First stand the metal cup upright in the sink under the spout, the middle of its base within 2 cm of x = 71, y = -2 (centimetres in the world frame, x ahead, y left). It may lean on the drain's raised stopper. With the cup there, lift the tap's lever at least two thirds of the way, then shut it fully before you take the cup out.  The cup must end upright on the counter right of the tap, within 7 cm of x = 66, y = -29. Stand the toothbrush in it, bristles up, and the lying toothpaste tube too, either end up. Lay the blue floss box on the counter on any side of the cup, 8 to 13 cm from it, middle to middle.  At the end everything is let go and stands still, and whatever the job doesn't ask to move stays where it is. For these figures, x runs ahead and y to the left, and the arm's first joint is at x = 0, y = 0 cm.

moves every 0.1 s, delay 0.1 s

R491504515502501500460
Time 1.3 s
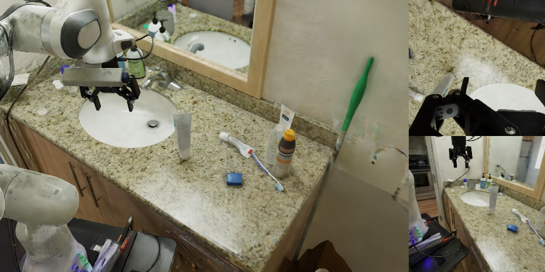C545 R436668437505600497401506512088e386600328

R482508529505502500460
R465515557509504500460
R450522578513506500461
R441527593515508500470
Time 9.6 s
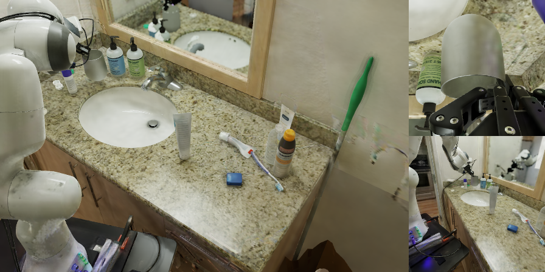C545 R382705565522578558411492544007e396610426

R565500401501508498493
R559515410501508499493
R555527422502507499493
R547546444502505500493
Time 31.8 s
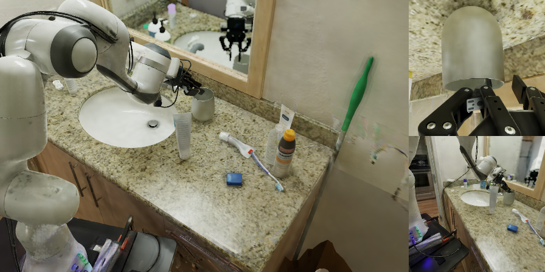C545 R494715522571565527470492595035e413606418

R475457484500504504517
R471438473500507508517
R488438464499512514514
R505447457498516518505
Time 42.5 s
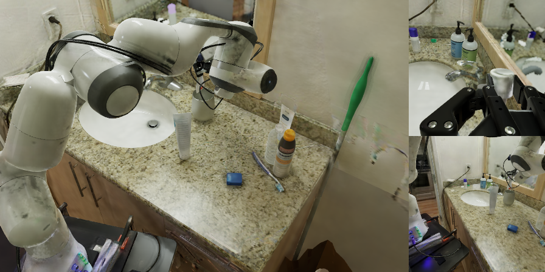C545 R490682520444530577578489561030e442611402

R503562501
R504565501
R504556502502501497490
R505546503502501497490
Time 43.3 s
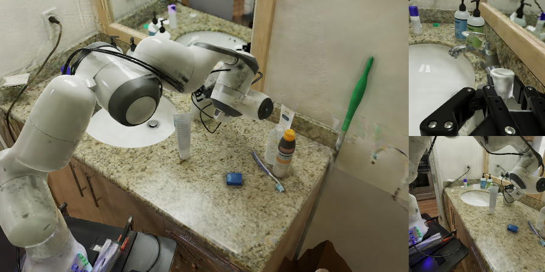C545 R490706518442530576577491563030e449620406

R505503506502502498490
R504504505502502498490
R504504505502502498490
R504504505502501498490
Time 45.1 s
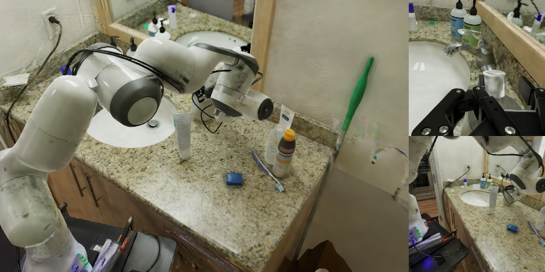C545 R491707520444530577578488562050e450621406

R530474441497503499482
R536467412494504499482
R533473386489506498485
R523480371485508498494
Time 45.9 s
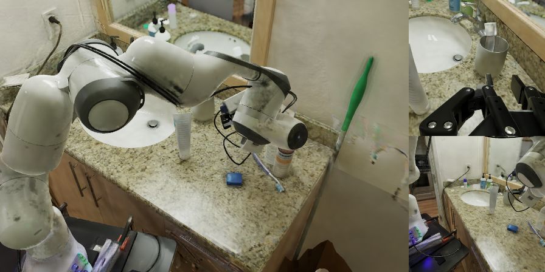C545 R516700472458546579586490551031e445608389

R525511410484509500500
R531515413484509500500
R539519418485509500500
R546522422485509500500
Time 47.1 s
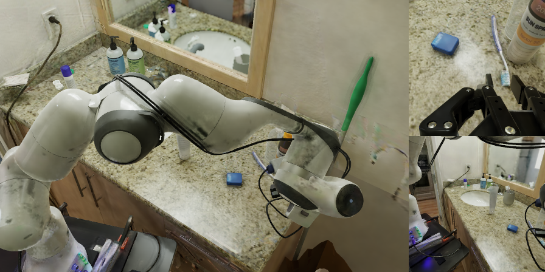C545 R553725418480571567595497531031e460621380

R510525518498501503500
R506508509
R505497501
R504493497
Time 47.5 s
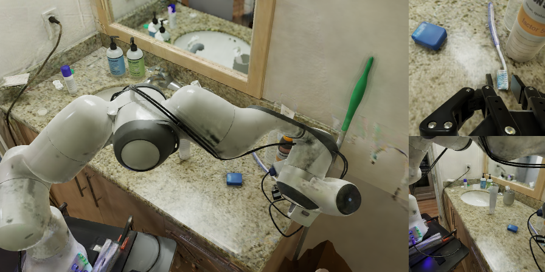C545 R556734424478572566594499533031e464629383

R502494497
R501495496
R500496496
R500496496
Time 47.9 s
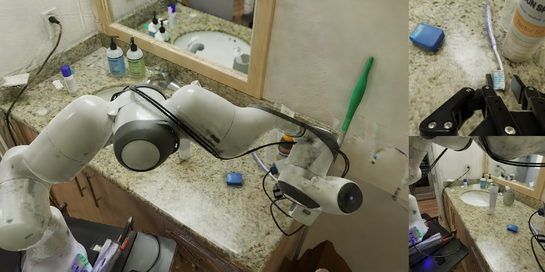C545 R557734424479572566595499532031e464629383

R499497497
R498497499
R497497501
R496498501
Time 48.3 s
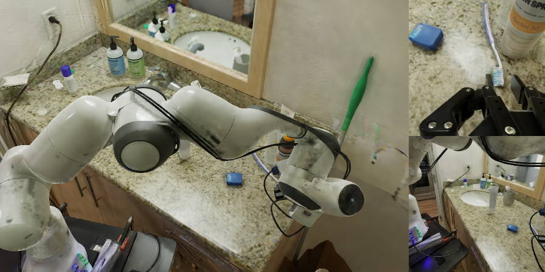C545 R557733423480573566595500530031e464629383

R497498501
R497498501
R498498500
R498499500
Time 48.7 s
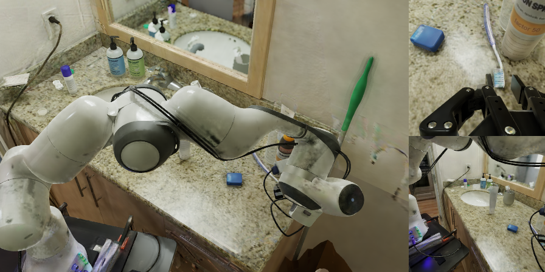C545 R557733423479572566595500530031e464629383

hold
hold
hold
hold
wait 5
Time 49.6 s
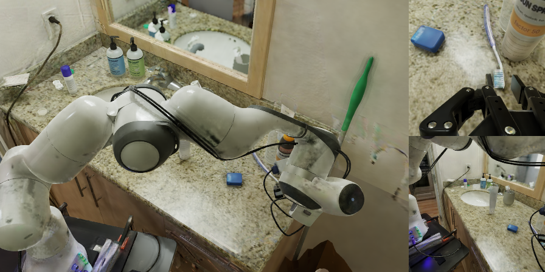C545 R557733423479572566595500530031e464629382

hold
R499502502
R498504503500499500500
R498506505
R499508506
R500510506
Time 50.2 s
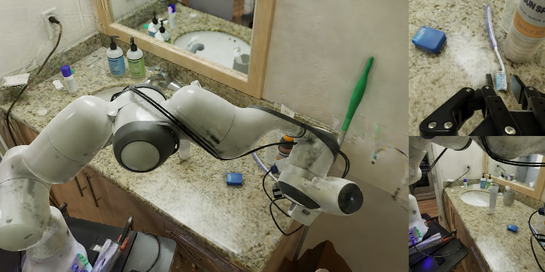C545 R556733424478572566595501531031e464629383

R501512506
R502514505
R503516505
R505516504
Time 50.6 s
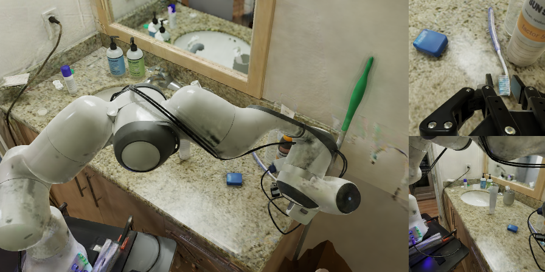C545 R554734425477571566595502532031e464629383

R506517504
R506516503499500497500
R507517503499500497500
R507517502499500497500
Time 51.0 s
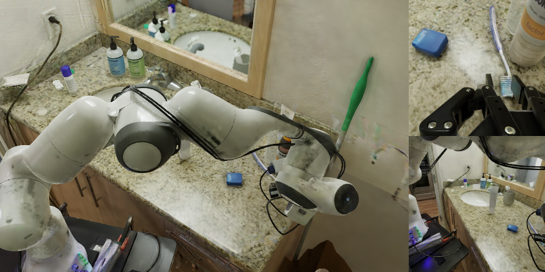C545 R554736426476571566595502532031e465629383

R508517502499500497500
R508517502499499497500
R508519502499499496500
R508521502499499496500
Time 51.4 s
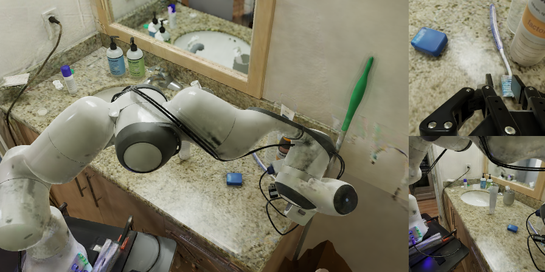C545 R553737426476571566595503532031e465630383

R508521501499500497468
R508520501499500497468
R508520501499500497471
R507521501499500497481
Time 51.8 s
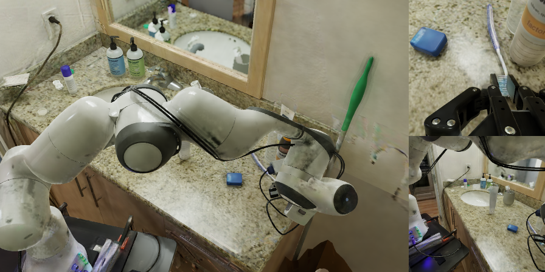C545 R554737426476571566595502532014e465630383

R507521501499500497490
R507520500499500497500
R507520500
R500500500500500500500
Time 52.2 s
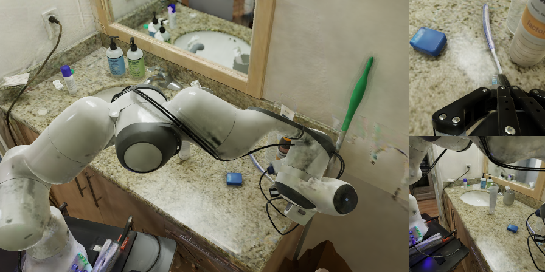C545 R554737427476571566595502532000e465630383

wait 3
R500495500
R500489500
R499488500500501499500
R497488500499502497500
R497489500499502498540
R498490501499502498540
R499492501500502498539
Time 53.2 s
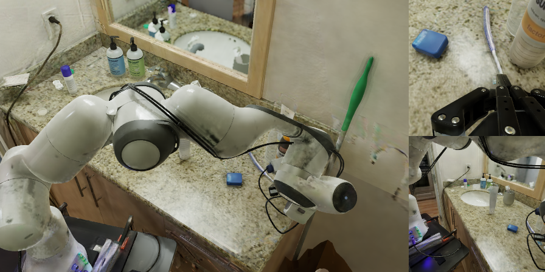C545 R553735427477571566595502532007e464628383

R501494500500502498530
R501495500500502498521
R502495500500501498512
R502495501
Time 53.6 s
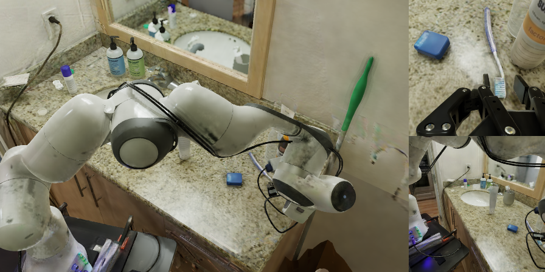C545 R553735426477572566595502531040e463627384

R502496502
R501498501
hold
hold
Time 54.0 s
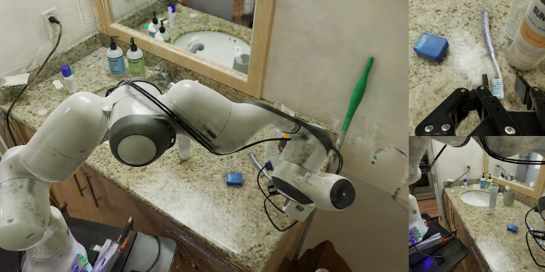C545 R553733427479572566595501530042e462626384

hold
hold
hold
hold
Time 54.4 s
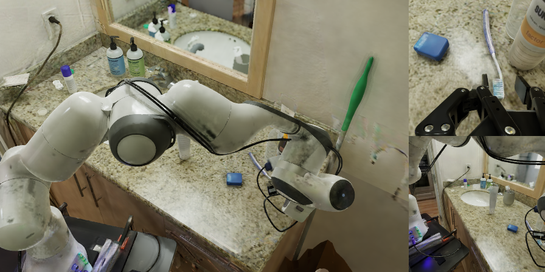C545 R553733426479572566595500531042e462626384

R501503500
R501506500
R501509500
R501512500
R502514501
R502513501
R503514502
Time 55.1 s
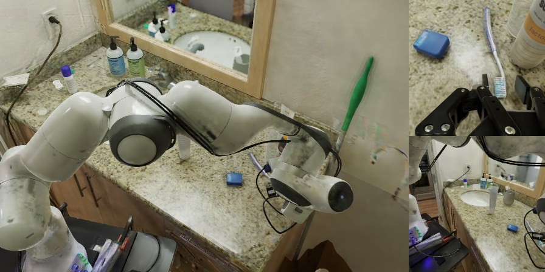C545 R552735426479572566595500530042e463626384

R503514502
R503512502
R503511502
R504511503
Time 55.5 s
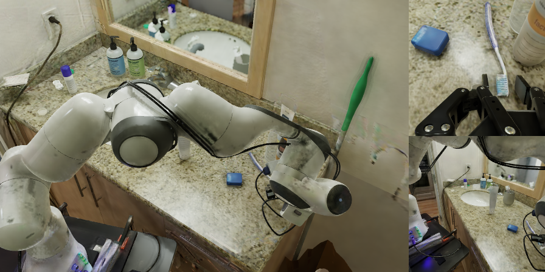C545 R552737426479572566595500530042e463627384

R504511503
R504511503
R504511503
R504510503
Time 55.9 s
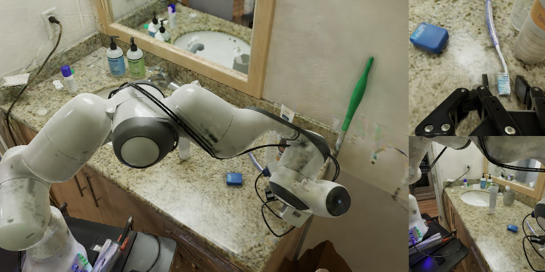C545 R552739426479572566595500530042e464628384

R504510503
R504510503
R504510503
R504511503
R504512503
R504512503
R504513503
R504513503
R504513503
R500500500
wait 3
R500500500500500500460
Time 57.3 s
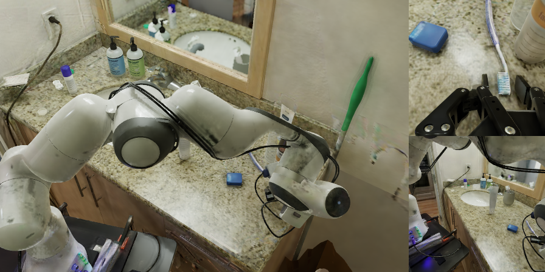C545 R552739426479572566595500530042e464628384

R500500500500500500460
R500500500500500500461
R500501500500500500471
R500501500500500500480
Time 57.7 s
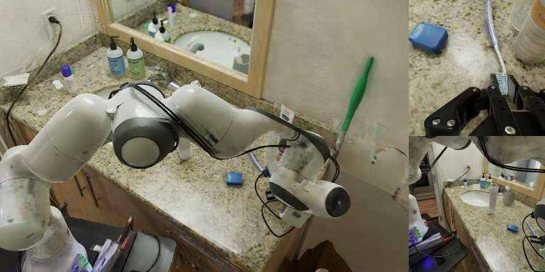C545 R552739426479572566595499530018e464628384

R500501500500500500484
R500501500500500500484
R500501500500500500484
hold
hold
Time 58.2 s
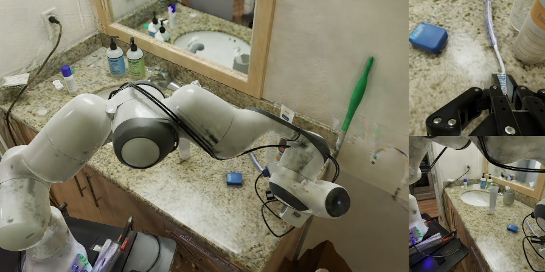C545 R552739426479572567595499530016e464628384

hold
R499501499
R499501499
R499501499
R499501499
R499501499
R499501499
R499501499
R499501499
R499501499
R493487496
R486472494
R470446494498497497490
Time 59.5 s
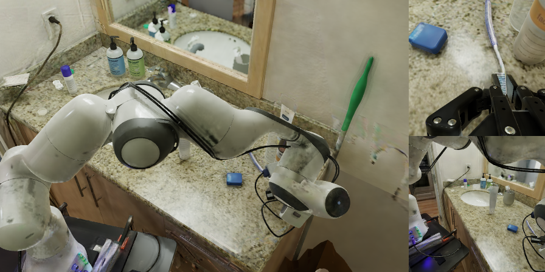C545 R552739426479572567595499530016e463627384

R455420496497495494490
R447404518493488485490
R443398539489482477490
R445408558487478472490
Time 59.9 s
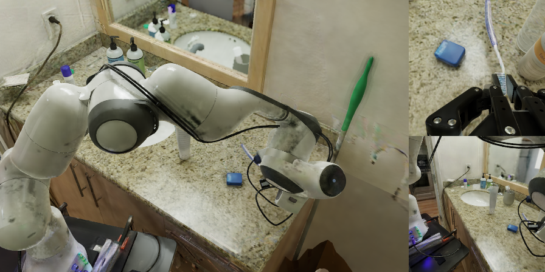C545 R545722427480576561592493538016e452614384

R448421566486476470490
R453432563487476471490
R458439557487478472490
R462441553488479473490
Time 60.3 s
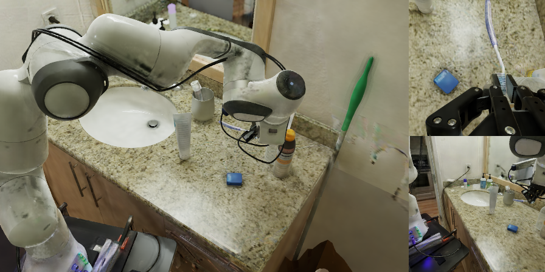C545 R533698450493589545573474563016e430598387

R465441552488479473490
R465442554488479472490
R466443555488479472490
R466446558487479471490
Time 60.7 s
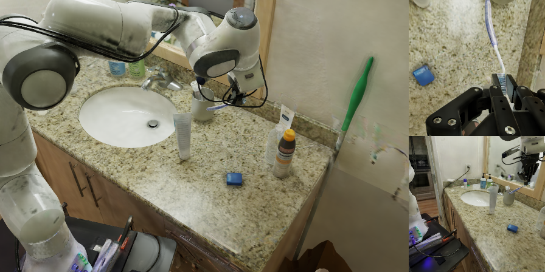C545 R523681469512594532544467583016e417593386

R467448559487479471490
R469453560487478470490
R471456562487478470490
R475465562487478471490
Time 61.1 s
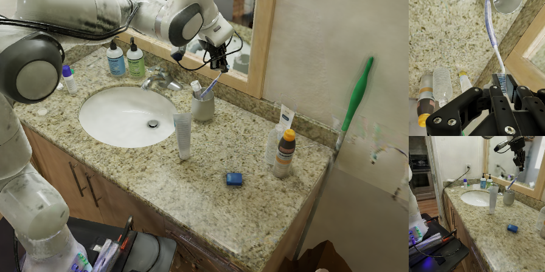C545 R511667490535591524508472595016e410591387

R478472562487479471490
R486489553489483476490
R492504546491487480490
R502519531495493487490
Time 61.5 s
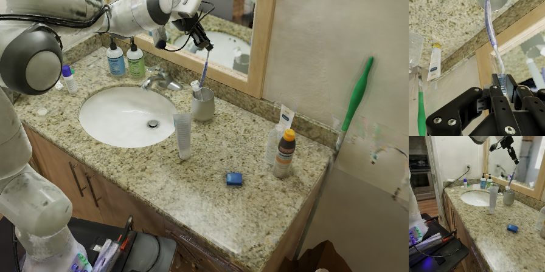C545 R500660508554581523477487597016e408591390

R509527519498498492490
R514519507500502497490
R515509498501504500490
R514499495502505501490
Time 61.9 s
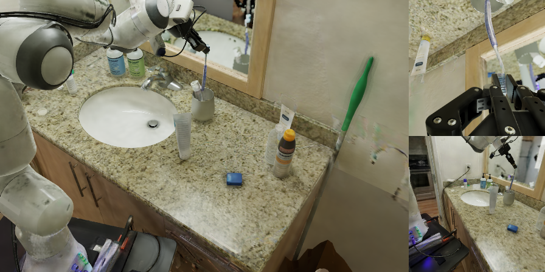C545 R499668515559577524470494595016e410593395

R513493494502505500490
R511493495502505500490
R510493495502505500490
R510493495502504500490
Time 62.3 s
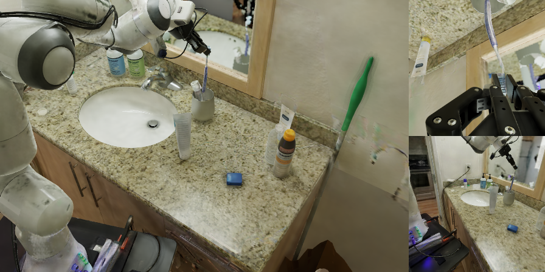C545 R500669514559577524470493595016e411593396

R510493495502504500490
R509493496501504500490
R506494498
R502496499
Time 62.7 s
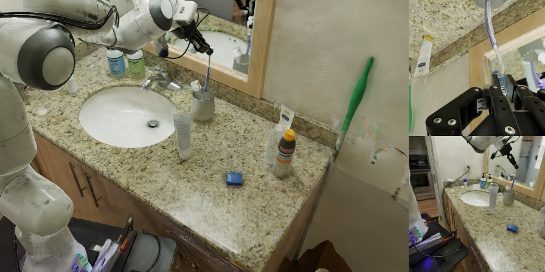C545 R502668513560577524473492596016e411593395

hold
R498501499
R498502499
R499501499
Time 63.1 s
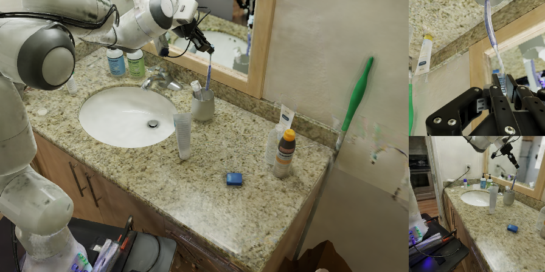C545 R502667513560576523474491596016e411593395

hold
hold
hold
hold
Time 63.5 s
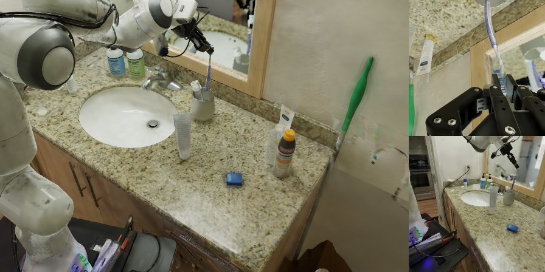C545 R502667513560577522474492596016e411593396

hold
R499514500
R499526499
R499544498
R500557498
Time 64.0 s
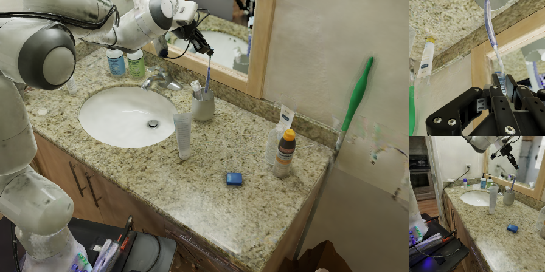C545 R502670513559578521475492597016e411594396

R500562499
R500563499502498499490
R499553500502497499490
R498543500502497499490
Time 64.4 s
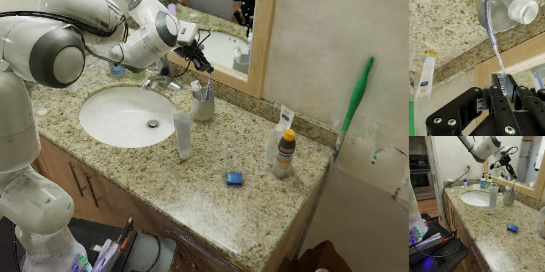C545 R502687511559578520476493597016e414596401

R498525501502497499490
R497511502502498499490
R497503502502498499490
R497501502502497499490
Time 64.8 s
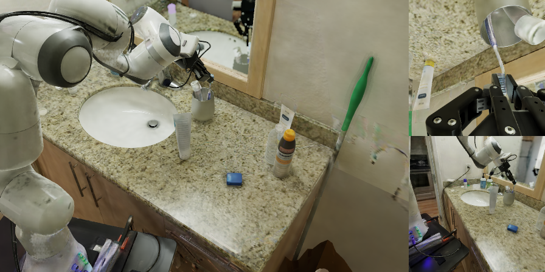C545 R503695511559578520476493597015e416598403

R498501501502497499490
R498501501502497499490
R498502499
R498503498
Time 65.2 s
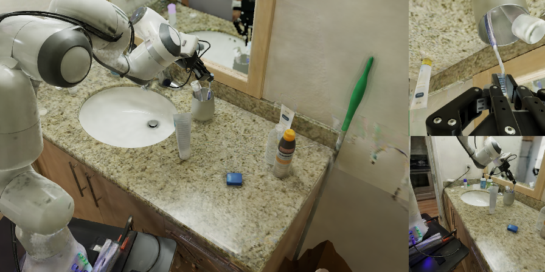C545 R502695512560577522474492596016e416598403

R498502498
R499500498
R499499498
R500498498
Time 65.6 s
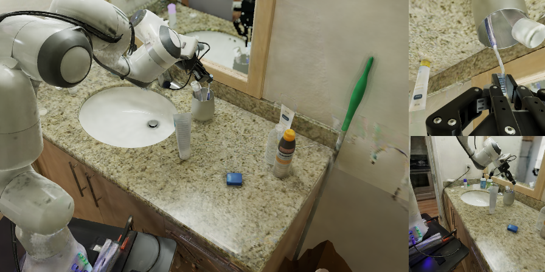C545 R502696512559577523473491596016e416598403

R500498498
R500498498
hold
hold
hold
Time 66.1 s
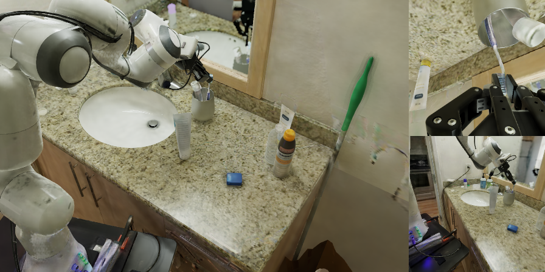C545 R502695512559577523473491596016e416598403

hold
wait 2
R500500501500500500521
R499499501500500500521
R499499501500500500521
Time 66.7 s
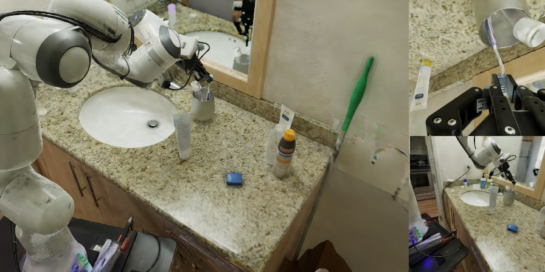C545 R502695511559577523474491596019e416598403

R499499501500500500512
R491487497
R483474494
R471455486
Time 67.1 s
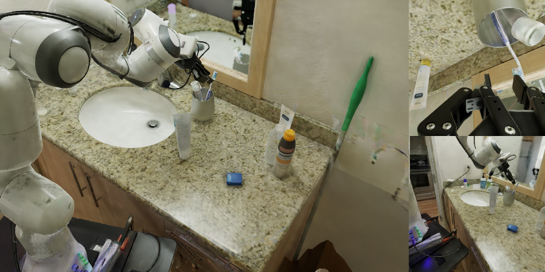C545 R501694512560577524473491596036e415597401

R463441477498499501500
R471447467495495502540
R483460461493491503540
R502485459492487504537
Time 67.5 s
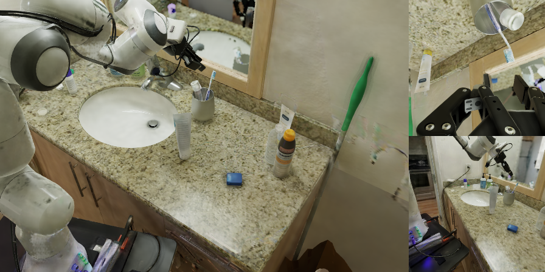C545 R494678509560576527470490595043e409592392

R516504461491485505528
R526515463492482505519
R530519466493481505510
R528518469494481504500
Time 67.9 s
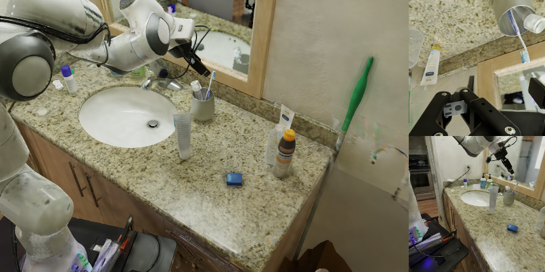C545 R498676497553580528457497590075e406590385

R524515471494482504500
R519513473495482503500
R517512475495483503500
R516512474495483503500
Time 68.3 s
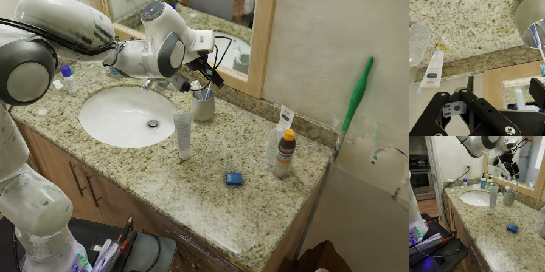C545 R506681487545584531443500582076e408590383

R516512473495483503500
R516513471496483503500
R515515470495482503500
R514518467495481503500
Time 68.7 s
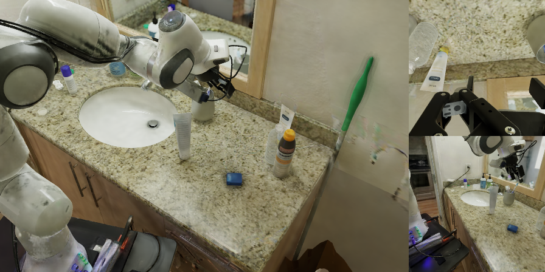C545 R511685479537586534431502572076e409590382

R513520466494480504500
R513523463493479504500
R514525461493478505500
R514530456493476505500
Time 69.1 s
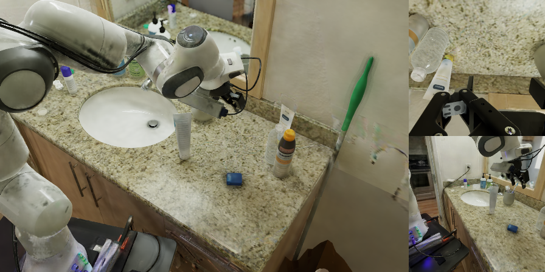C545 R515691467529590534418504558076e410590381

R514535453493475505500
R513540448492472505500
R511545445492471506500
R509550445492471506500
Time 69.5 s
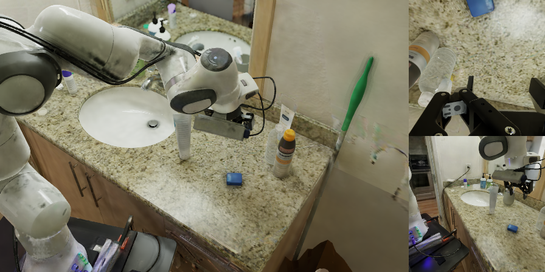C545 R518701449516594531407504536076e413590381

R508553446493471506500
R507556461495477504500
R507557476497482503500
R506550496499489502500
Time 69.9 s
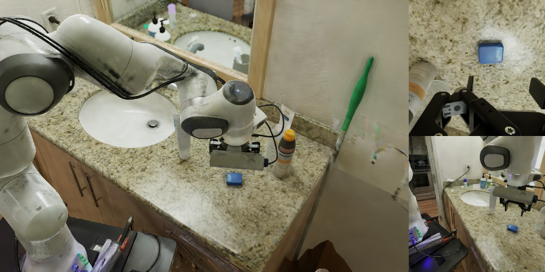C545 R518717431504597525401501511076e419593383

R507544509500495501500
R510526514
R512512515
R513502513502499498500
